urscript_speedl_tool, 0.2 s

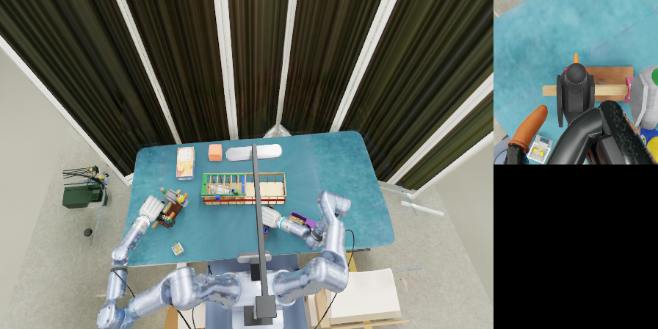R 87 1291 446, 0 100 0, -96 0 29, 50, tips -41 87 122, -59 128 142, -43 77 79, -57 76 66, -73 78 57. L -464 1190 445, -13 99 10, 47 -3 88, 66, tips 17 83 131, 33 143 143, 30 84 80, 44 81 69, 59 84 56. Camera 1354, -2 86 51, 100 2 0

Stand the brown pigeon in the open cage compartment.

speedl(in_tool([0.001, -0.001, -0.102, 0.00, 0.00, 0.00]), a=5) # right
rq_move(254) # right
set_thumb([0.000, 0.000, 0.000]) # right
set_index([0.000, 0.000, 0.000]) # right
set_middle([0.000, 0.000, 0.000]) # right
set_ring([0.000, 0.000, 0.000]) # right
set_little([0.000, 0.000, 0.000]) # right
speedl(in_tool([0.000, 0.000, 0.000, 0.00, 0.00, 0.00]), a=5) # left
rq_move(76) # left
set_thumb([0.000, 0.000, 0.000]) # left
set_index([0.000, 0.000, 0.000]) # left
set_middle([0.000, 0.000, 0.000]) # left
set_ring([0.000, 0.000, 0.000]) # left
set_little([0.000, 0.000, 0.000]) # left
